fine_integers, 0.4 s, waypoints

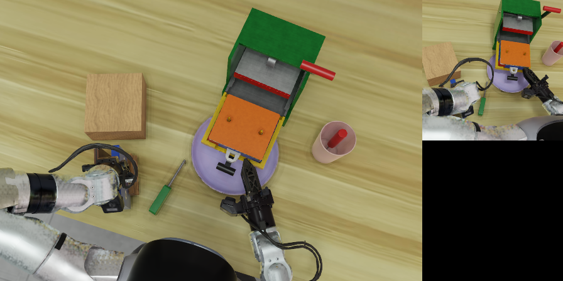R 270 -29 111, 85 52 -5, -5 -1 -100, 10. L 186 221 109, 35 16 -92, 40 -92 -1, 28. Camera 73 -18 978, 25 8 -97, 31 -95 0
26980,-2865,11116,-14571,8360,-7683,1043,18589,22133,10856,-29324,-6077,-5908,2762

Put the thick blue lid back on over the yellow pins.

27765,-4123,16150,-16555,6335,-5406,2876,19031,22109,11120,-29339,-5993,-6094,0
